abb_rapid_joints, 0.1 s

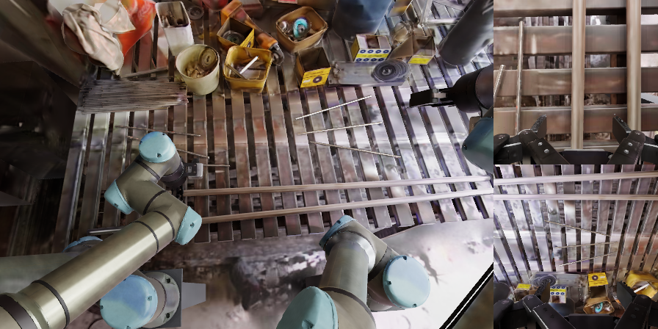R joints 45 -126 111 -95 -72 -41, 372 -393 421, 45 0 -90, 1 100 1, 88. L joints 51 -101 143 -133 -90 -127, 326 241 69, 0 0 -100, -100 3 0, 87. Camera 13 50 976, 39 -3 -92, -7 -100 0
T_ROB_R: MoveAbsJ [44.8,-126.3,111.1,-94.7,-71.5,-40.5], vmax, fine, tool0;
T_ROB_R: g_MoveTo 87.6;
T_ROB_L: MoveAbsJ [51.4,-100.6,143.2,-133.4,-89.9,-126.6], vmax, fine, tool0;
T_ROB_L: g_MoveTo 87.0;

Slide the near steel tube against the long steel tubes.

T_ROB_R: MoveAbsJ [44.7,-125.8,111.9,-95.7,-71.8,-38.6], vmax, fine, tool0;
T_ROB_L: MoveAbsJ [51.3,-100.5,143.3,-133.5,-89.9,-126.7], vmax, fine, tool0;
T_ROB_L: g_MoveTo 87.6;
